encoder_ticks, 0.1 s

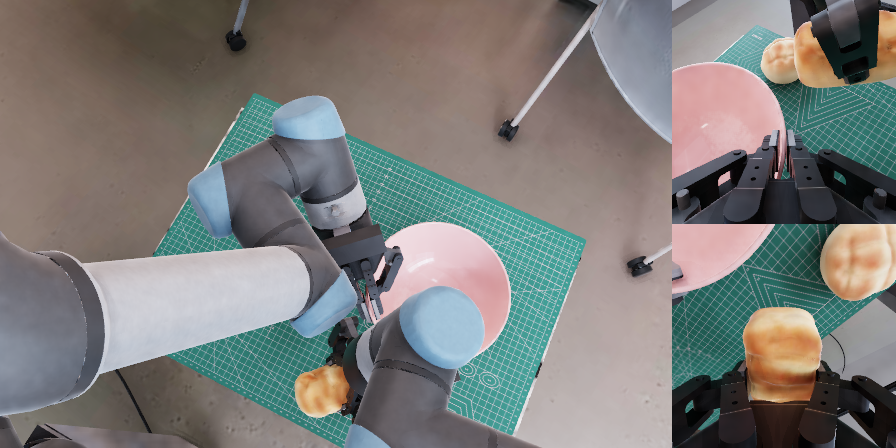R joints -173 -87 136 -127 -75 50, 299 -15 105, -24 24 -94, -71 -71 0, 46. L joints -208 -64 120 -138 -131 116, 411 -1 91, -40 -53 -75, -67 73 -16, 6. Camera 224 -47 951, 30 16 -94, 47 -88 0
76,1053,3599,609,1198,2616,46,-316,1320,3409,482,555,3365,6

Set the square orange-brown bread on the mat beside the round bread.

76,1080,3611,572,1199,2616,6,-316,1320,3409,482,555,3365,0
